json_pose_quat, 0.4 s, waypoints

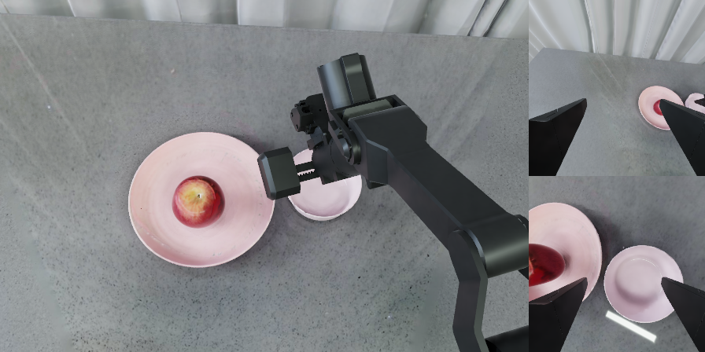R 481 -129 100, 32 23 -92, 26 -95 -15, 86. L 345 249 383, 77 0 -63, 0 -100 0, 86. Camera 159 -34 785, 42 -3 -91, -8 -100 0
{"right": {"position": [0.481, -0.129, 0.100], "rotation": [0.100, -0.973, -0.113, -0.175], "gripper": 0.086}, "left": {"position": [0.345, 0.249, 0.383], "rotation": [0.001, -0.904, -0.002, -0.428], "gripper": 0.086}}

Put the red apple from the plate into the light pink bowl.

{"right": {"position": [0.435, 0.027, 0.113], "rotation": [0.060, -0.936, -0.275, -0.209]}}
